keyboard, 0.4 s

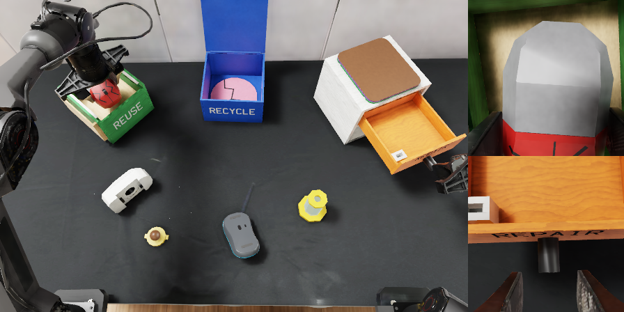R 374 584 263, -20 86 47, 92 0 39, 34. L -316 611 478, -15 97 18, 71 -2 71, 61. Camera 718, -3 90 44, 100 3 0

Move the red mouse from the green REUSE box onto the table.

L> d40 r27 s18 i1 e14 j2 x11
